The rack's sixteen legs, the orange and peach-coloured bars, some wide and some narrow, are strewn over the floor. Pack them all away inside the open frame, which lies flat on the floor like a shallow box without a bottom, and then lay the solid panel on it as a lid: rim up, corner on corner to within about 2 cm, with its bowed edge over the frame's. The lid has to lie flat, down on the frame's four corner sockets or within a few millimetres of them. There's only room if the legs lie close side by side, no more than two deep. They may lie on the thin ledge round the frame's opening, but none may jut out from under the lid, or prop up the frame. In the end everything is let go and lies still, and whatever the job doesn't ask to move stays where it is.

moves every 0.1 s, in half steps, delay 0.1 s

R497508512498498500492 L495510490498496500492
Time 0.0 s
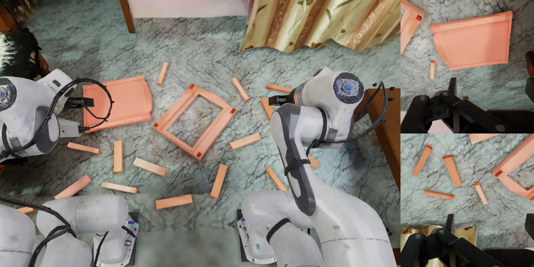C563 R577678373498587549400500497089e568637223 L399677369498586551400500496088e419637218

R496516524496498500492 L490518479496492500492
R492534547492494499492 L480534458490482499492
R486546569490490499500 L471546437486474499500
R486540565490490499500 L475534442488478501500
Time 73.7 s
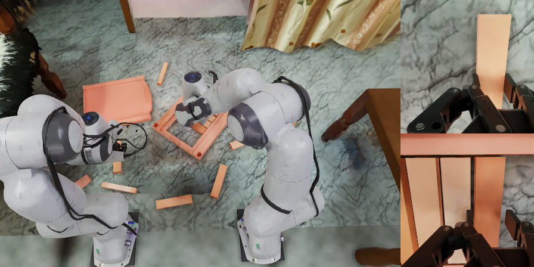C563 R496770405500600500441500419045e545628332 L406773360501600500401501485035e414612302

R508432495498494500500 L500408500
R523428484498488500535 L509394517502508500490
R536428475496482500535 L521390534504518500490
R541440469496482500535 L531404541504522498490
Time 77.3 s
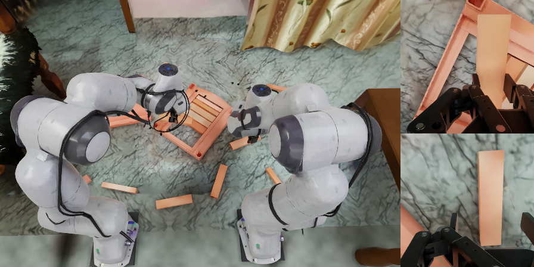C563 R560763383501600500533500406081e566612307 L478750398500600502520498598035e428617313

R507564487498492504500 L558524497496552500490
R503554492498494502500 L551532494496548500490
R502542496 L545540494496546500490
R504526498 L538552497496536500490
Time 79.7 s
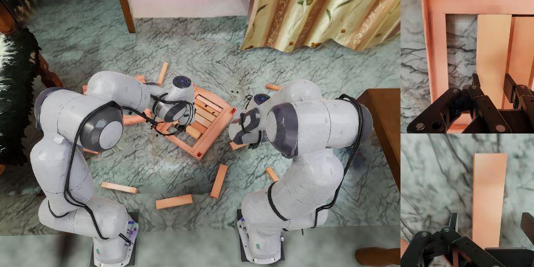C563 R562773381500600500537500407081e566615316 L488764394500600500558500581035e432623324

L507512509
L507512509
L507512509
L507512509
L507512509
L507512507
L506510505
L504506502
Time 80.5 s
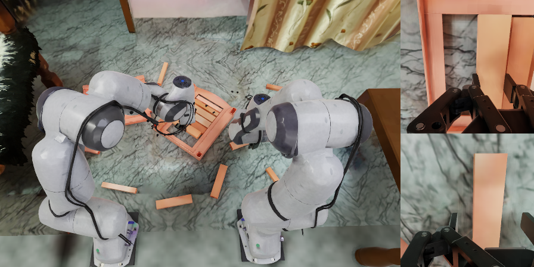C563 R562773381500600500537500407081e566615316 L489765395500600500558500581035e433624325

hold
hold
L498496500
L498496498
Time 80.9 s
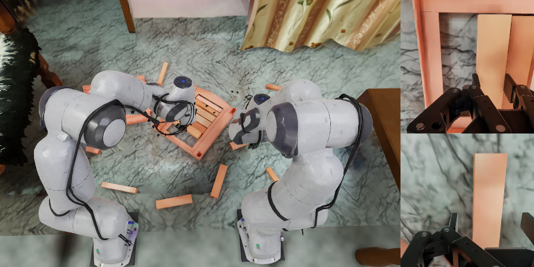C563 R562773381500600500537500407081e566615316 L490766396501600499558500581035e433625326

L498496498
L498496498
L498496498
L498502498
L500506500500502502490
R500500500500502500460 L502514500
R500500500500502500460 L502520502
R500500500500502500460 L504522502
R500500500500502500460 L504524502
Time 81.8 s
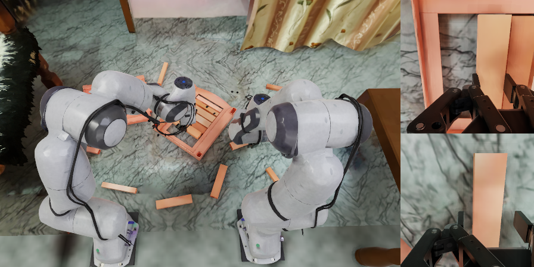C563 R562773381500600500537500407066e566615316 L490767396500600500559500581035e434625326

R500500500500502500460 L504518502500498500514
R500500500500502500460 L502512502500498500510
R500500500500502500466 L502506502500498500510
R500500500500502500468 L502502502502498500506
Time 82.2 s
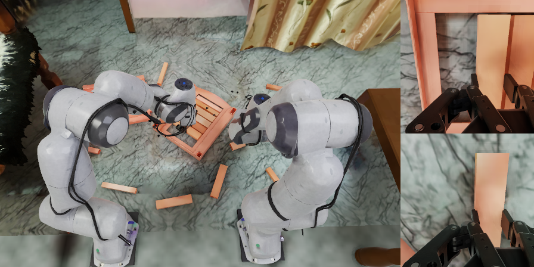C563 R562773381500600500537499407032e566615316 L490769396500600499560501580043e434626328

R500500500500502500468
R500500500500502500468
hold
hold
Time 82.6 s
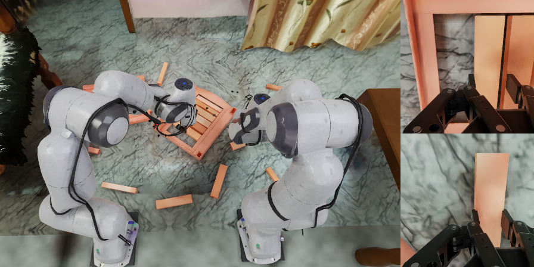C563 R562773381500600500537500407032e566615316 L490769396500600500560500580045e434627328

hold
hold
hold
R498486500 L500488498
R498472500 L500472498
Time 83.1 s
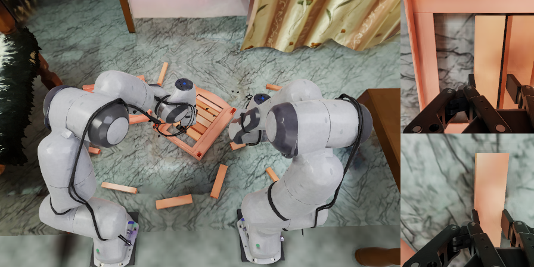C563 R562773381500600500536499407032e566615316 L490769396500600500559500581045e434627328

R498440500 L488446499
R498410500 L476418500500496502500
R484398499504504500490 L446414499502492504534
R470398497506508501490 L420416495501490506534
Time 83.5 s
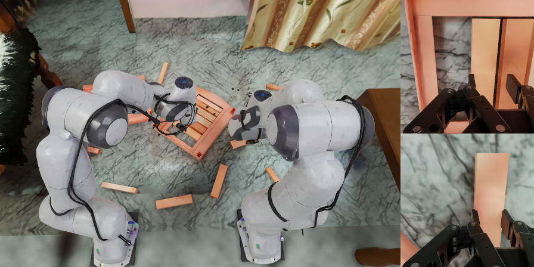C563 R561769382500600497535498406032e566614313 L489766398499600502559499581045e434625326

R458410494506512501490 L401430487501488508534
R465436491504508500490 L416450479499490506522
R459454490502512500490 L412466472499490506509
R455466492502516500490 L408476472499490506500
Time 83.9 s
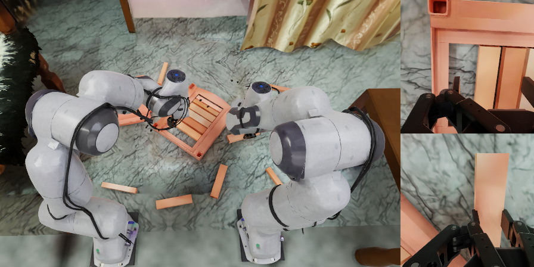C563 R556758383500600499530499405032e565611303 L479758401496600505554499584080e430620320

R444468495502520498490 L396480473499490508500
R454472498502516498490 L414480476499492506500
R452472500502516498490 L410480476501494506500
R452474500504518500490 L406480476503494506500
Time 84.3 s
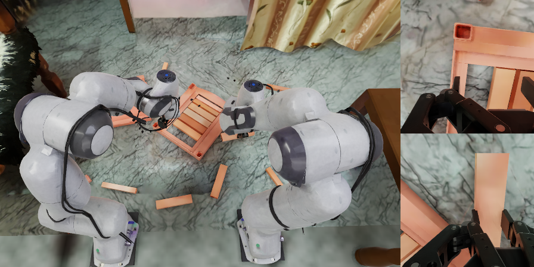C563 R548756383500600498522498402032e564611301 L467757399492600504549501587080e428618316

R446474501504522500490 L396482475505494508500
R458476500502516500490 L412482476505496506500
R454480500502518498490 L410482472505494506500
R452482502502520498490 L408480470505494506500
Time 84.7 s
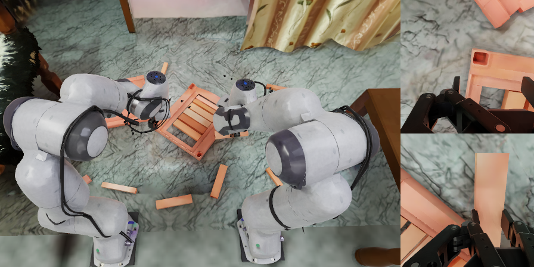C563 R541755383499600499512499401032e562611301 L455757398489599505546501589080e425616313

R444484503502522498490 L398482467505492508500
R455488504502516498490 L416482471503494506500
R453492506502516500490 L412482468503494506500
R451496508500518500490 L411482466505494506500
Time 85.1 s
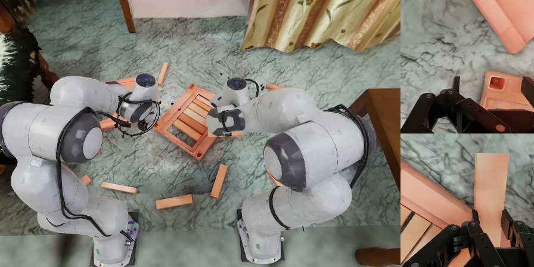C563 R533753383500600500502500400032e561611300 L443757396486599506543501590080e423615310

R445498509500520500490 L401482463505492508500
R453500508500516500490 L419482465505494506500
R449502510500516498490 L417482461503492506500
R447502509500518498490 L413480458503492506500
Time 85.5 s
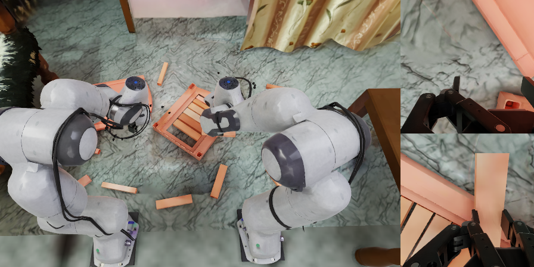C563 R526753383499600500492500400032e560611301 L432757394482598507539501592080e421614307

R441502511500522498490 L404482455505492506500
R455502512500516498490 L421482461505494506500
R455502514500514498490 L419482457505492506500
R455502514500516496490 L418482453503492506500
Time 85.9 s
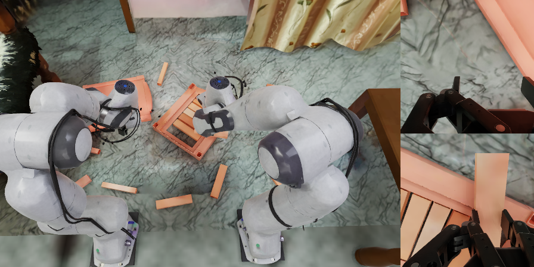C563 R517753384498600500481499402032e558612304 L420757391479598507536501593080e419612304

R446500515500520496490 L408482448503492506500
R457500514502514496490 L424482455504494504500
R456502516502514496490 L422484451505492506500
R456504516503514494490 L420486447505494506500
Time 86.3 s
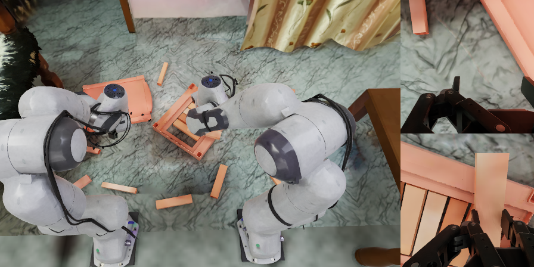C563 R509753384497600499471498404032e556613307 L409757386476597507532501595080e417611301

R450504518503518494490 L413488442503492508500
R460504517503512494490 L430486450504494504500
R456504518503514494490 L428490448504492504500
R452506518503516494490 L429492444503492506500
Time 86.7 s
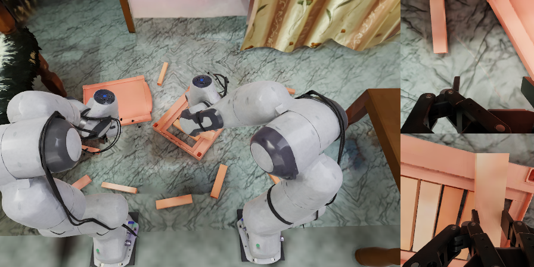C563 R501753384498600499462498408032e554614310 L398758381473596507529501596080e415611298

R446508519503520494490 L421498439503492508500
R432514520502522496490 L417508435503492508500
R428520522502524496490 L423516435503492506500
R438522523504520496490 L439518444504492504500
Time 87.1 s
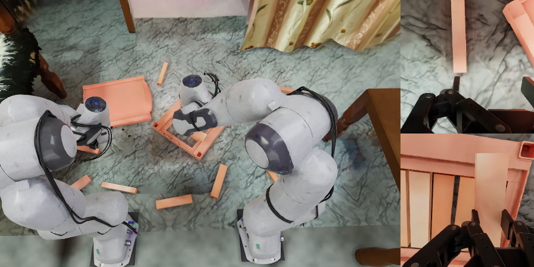C563 R492754385498600498451498413032e551616314 L387759375469595507526501597080e412611297

R452532522505514494490 L458528456502494502500
R466536521505510494490 L473536468
R476538522504508496490 L482542476
R486530525504504496490 L487540483498496498500
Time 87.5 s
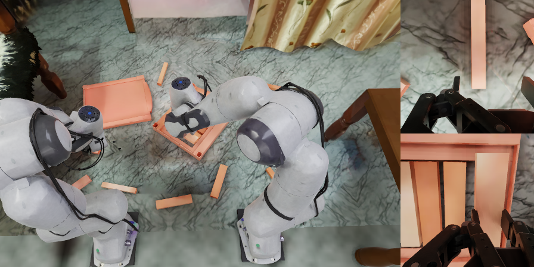C563 R484758385499600497442497418032e547619319 L380763369466594508524500597080e410611297

R494528526506502499490 L489536491
R500524526508498499490 L488530499
R502522524508498499490 L490526503
R502520522508496499490 L490524503
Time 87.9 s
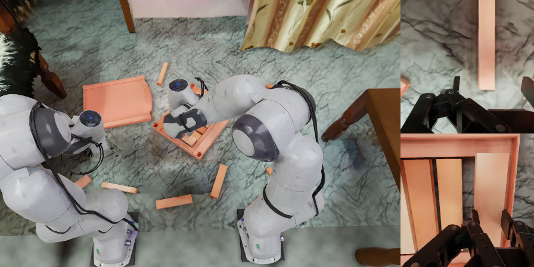C563 R482763385499600496440496420032e545622323 L380768367467594507523500597080e408612302

R502516522508496499490 L490522501
R502516522510496499490 L490522501
R502518522510496499490 L490522501
R502514522510496499490 L490516501
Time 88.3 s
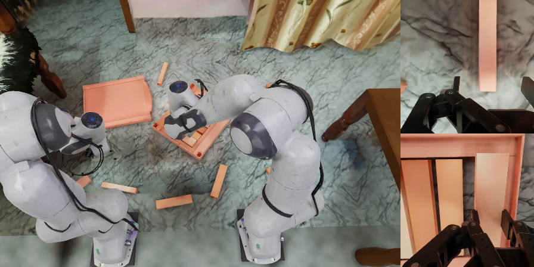C563 R483765385500600496440497420032e545623324 L380770367467594507523500597080e407614306

R500508520508496499490 L490512501
R500504520508496499490 L492506501
R500500520508496499490 L492502501
R502498520508498499490 L492500501
